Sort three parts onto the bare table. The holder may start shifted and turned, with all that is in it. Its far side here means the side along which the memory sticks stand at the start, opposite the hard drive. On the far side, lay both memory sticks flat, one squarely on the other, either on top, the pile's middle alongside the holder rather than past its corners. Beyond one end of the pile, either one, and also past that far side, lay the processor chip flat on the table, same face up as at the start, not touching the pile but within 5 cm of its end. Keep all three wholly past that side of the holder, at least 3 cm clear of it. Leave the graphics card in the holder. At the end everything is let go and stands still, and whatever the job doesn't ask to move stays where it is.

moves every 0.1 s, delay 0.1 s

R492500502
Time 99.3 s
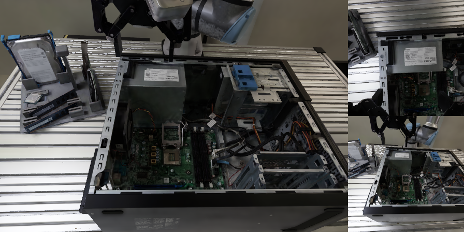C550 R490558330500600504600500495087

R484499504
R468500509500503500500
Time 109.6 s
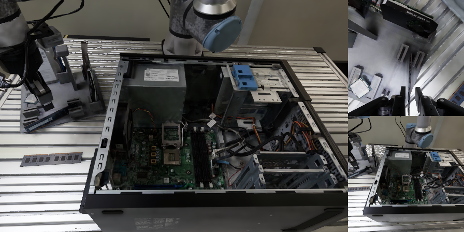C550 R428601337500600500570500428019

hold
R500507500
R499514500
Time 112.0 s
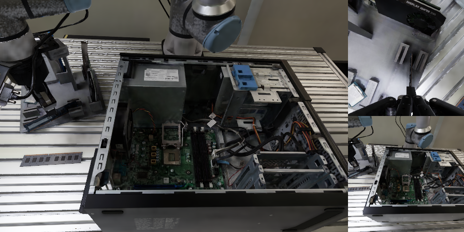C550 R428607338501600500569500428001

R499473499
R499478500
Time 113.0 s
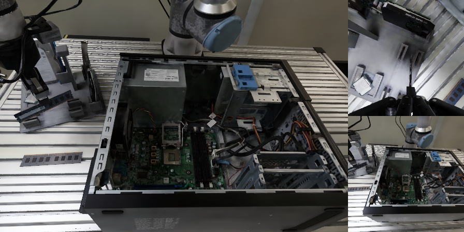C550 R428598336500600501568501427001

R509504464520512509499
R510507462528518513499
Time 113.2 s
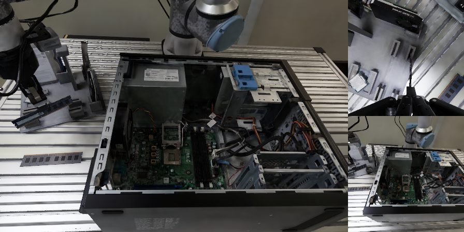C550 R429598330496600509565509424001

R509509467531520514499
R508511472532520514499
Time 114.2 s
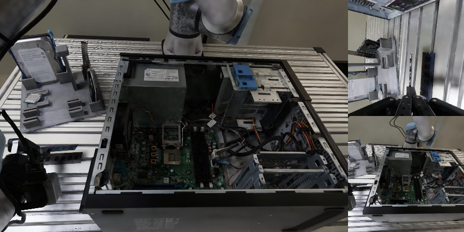C550 R435608309490557582508582444001

R501515496
R501508500
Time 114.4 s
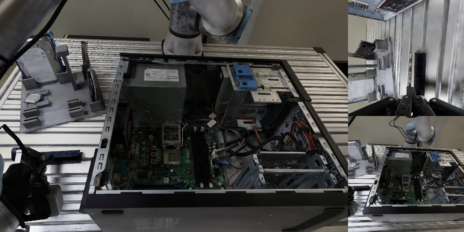C550 R435611308490554583506584446001

R501505500
R501502500
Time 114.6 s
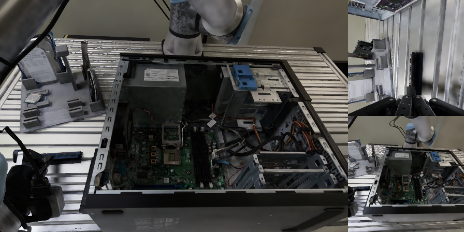C550 R435612308490555583506584446001

hold
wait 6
R500500498500500500514
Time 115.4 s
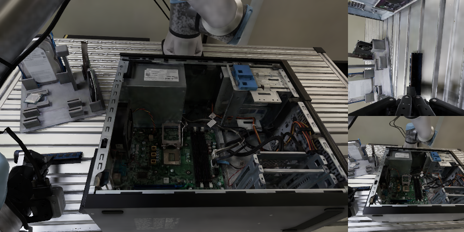C550 R435613308490554583507584446001

R500500497500500500509
R501500494500500500509
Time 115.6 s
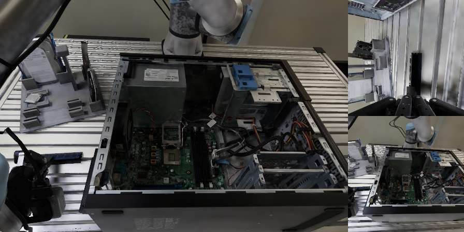C550 R435613308490554583507584446006

R501500492
R502499488
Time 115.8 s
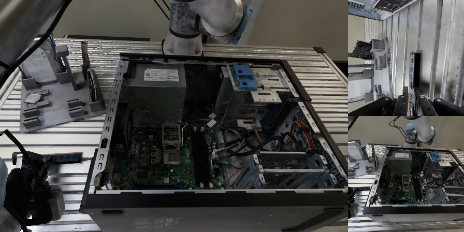C550 R435613306490555583507584446010

R502497487
R499489493500496496500
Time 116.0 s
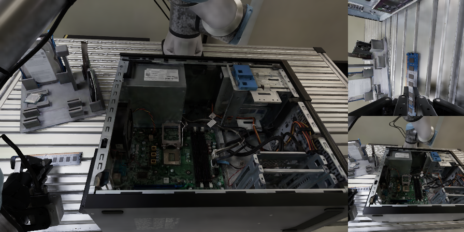C550 R436613304490555583507584446010

R495481501499492491500
R488477512498484483519
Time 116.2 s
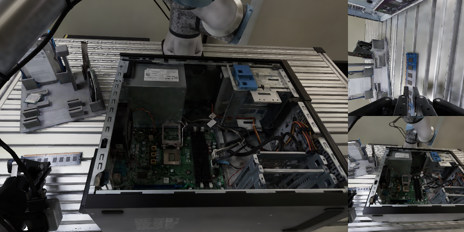C550 R436612303490555583508584446010

R483477518496479478519
R480481525496475474540
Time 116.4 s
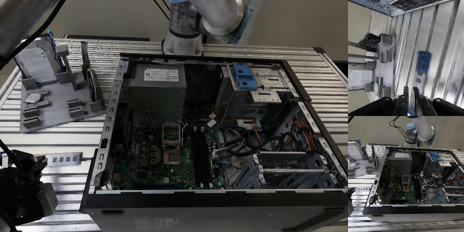C550 R433607305487557581526581447015

R479482527496474473530
R478486530496473472523
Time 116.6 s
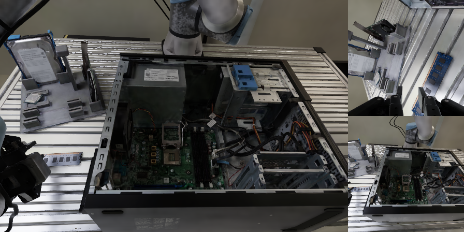C550 R430604309485562577548573451033

R478487531495473471514
R478490533495473471500
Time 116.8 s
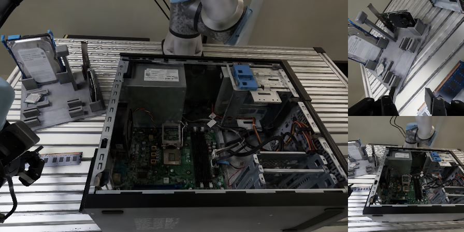C550 R426602315483567573568561459050

R478490533495473472500
R477493536496473472500
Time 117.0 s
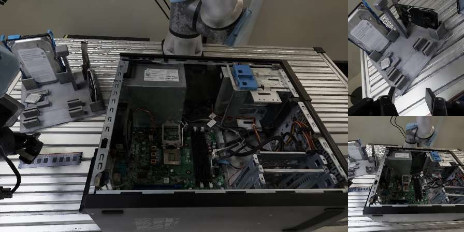C550 R422600321484572568584546471051

R476494539496473472500
R475498544496474473500
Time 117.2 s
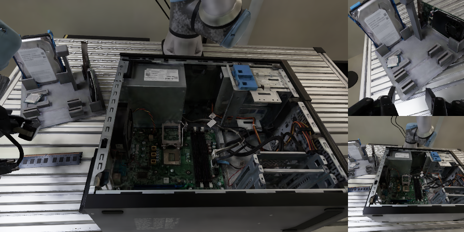C550 R418599327486576563595529486051

R475500547496476475500
R478505544497484483500
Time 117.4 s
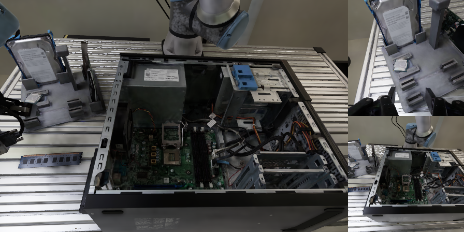C550 R413599335489580559599512502051

R483508539498491491500
R490509528499497497500
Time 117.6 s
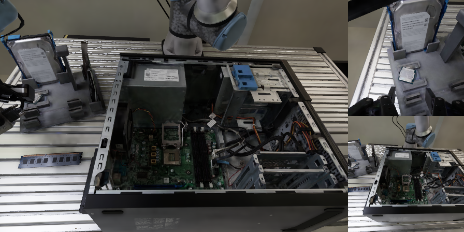C550 R410600341492581558599502511051

R494508520
R497504509
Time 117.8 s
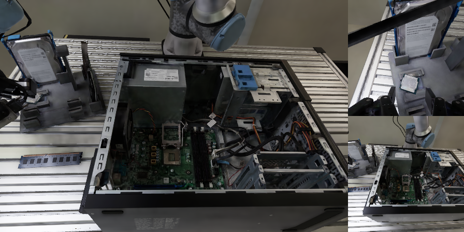C550 R407602348493582557599499514051

R499501504
hold
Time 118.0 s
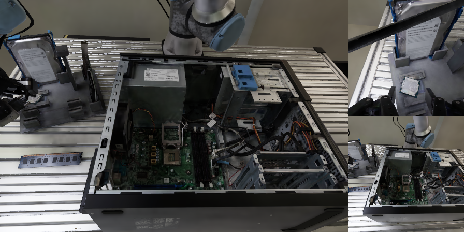C550 R407603349493582557599499514051

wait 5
R500506505500498501500
R499512509500496501500
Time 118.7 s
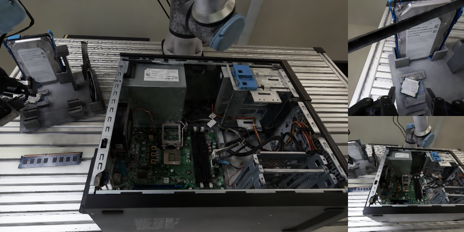C550 R407603350493582557599499514051

R499517512500496500500
R499517512
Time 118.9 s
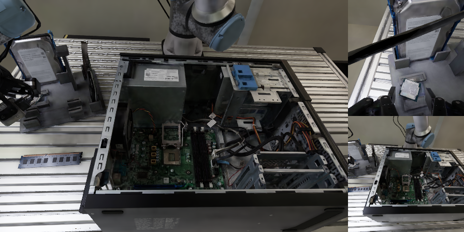C550 R407606352490582556599500517051

R499515511
R499514509
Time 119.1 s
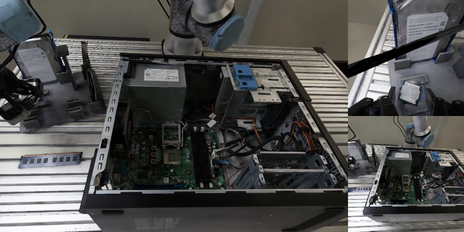C550 R407609354490582556598500517051

R499510506
R500508504
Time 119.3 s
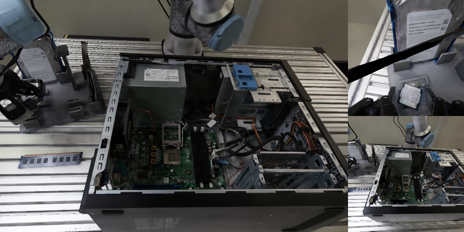C550 R406611355490582556598500517051

R500504502
R500503501
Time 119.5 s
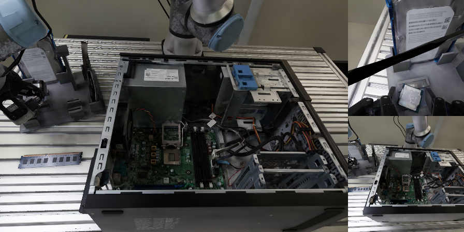C550 R406611356490582556598500517051

R500502500500500500460
R500502500500500500460
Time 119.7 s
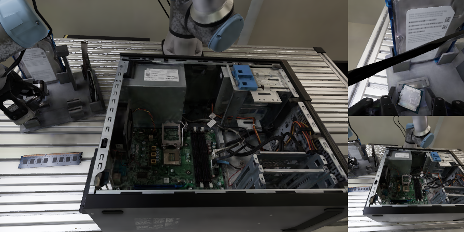C550 R406612356490582556598500517051

R500501500500500500460
R500500500500500500462
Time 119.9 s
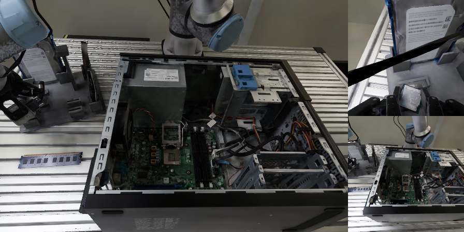C550 R406612356490582556598500517038

R500500500500500500463
R500500500500500500463
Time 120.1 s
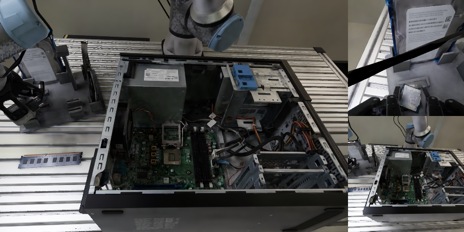C550 R406612356490582556598500517037

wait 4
R500496498
R500492497
R501483491
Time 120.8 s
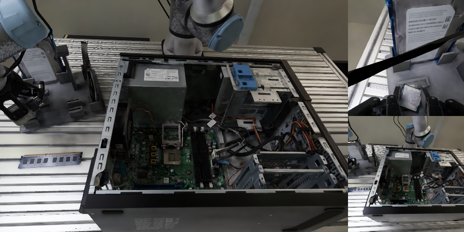C550 R406612356490582557598499517037

R502477485
R502478483
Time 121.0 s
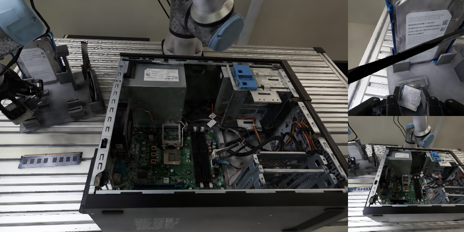C550 R407610355491582557598499517037

R501483485
R500490491
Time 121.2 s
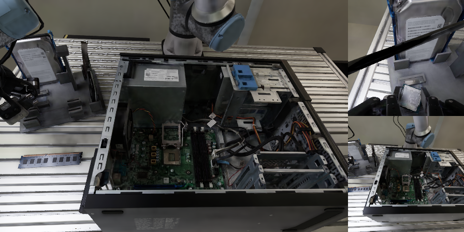C550 R407606352491582557598499517037

R500494495
R500497499
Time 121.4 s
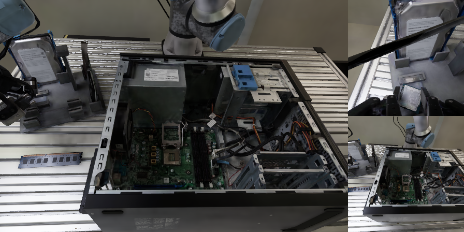C550 R407604350491582557598499517037

R500497499
hold
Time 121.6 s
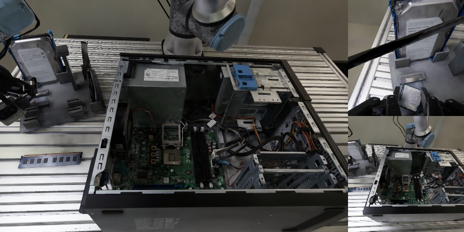C550 R407604350490582556598500517037

hold
hold
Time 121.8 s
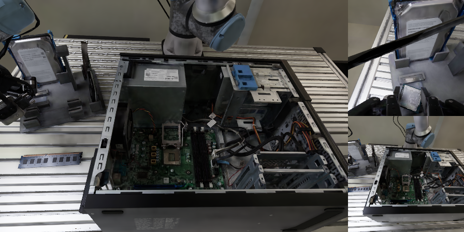C550 R407604350490582556598500517037

R500499492500502500490
R500498484500504500490
R500499471500513500490
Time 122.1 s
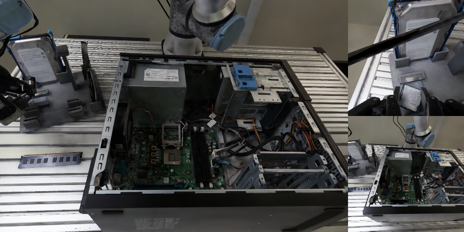C550 R407603348491582556599500516037

R501500465500521500490
R501500461500531500490
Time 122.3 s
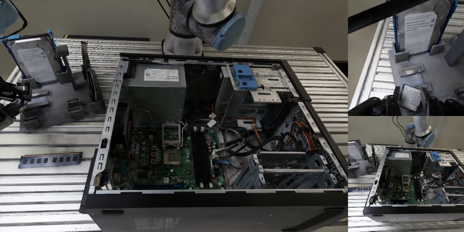C550 R407602345493582557599500512037

R502501463501535499490
R502503466501537499490
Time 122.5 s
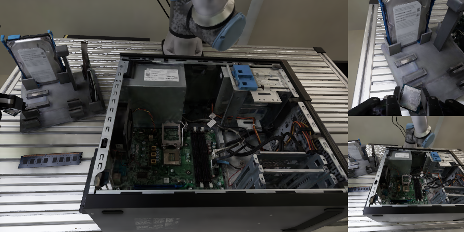C550 R408602336507582557599500487037

R502505469500537500490
R501506472500538500490
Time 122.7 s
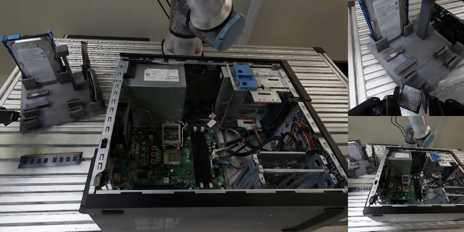C550 R408602331518582555595500470037

R501506472500538500490
R500508474501536499490
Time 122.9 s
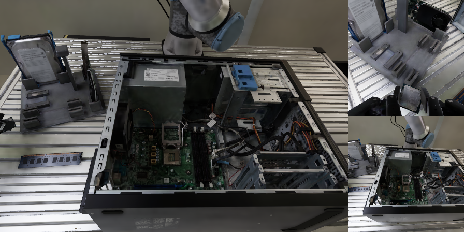C550 R409603325530582549585500448037

R501509474500535500490
R500511478500531500490
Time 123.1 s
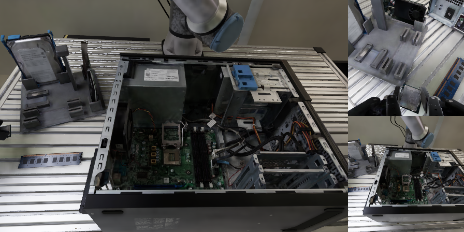C550 R409604319543582538566500425037

R500511479500529500490
R499514481500524499490
